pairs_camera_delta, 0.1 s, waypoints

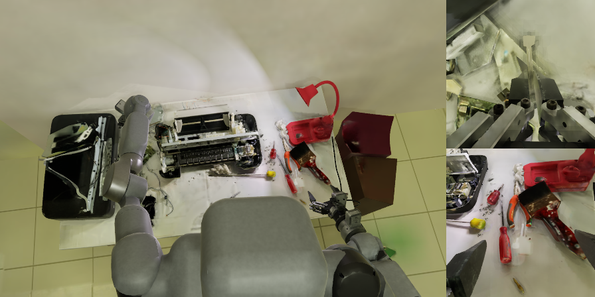R 364 153 1288, -24 -52 82, 96 -26 11, 88. L -385 -44 1505, -26 34 90, 50 -75 43, 8. Camera 1423, 1 -34 -94

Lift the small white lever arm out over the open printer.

L: position x=+14 y=-23 z=-42 rotation rx=+1.0 ry=+0.3 rz=-0.2 grip=-8
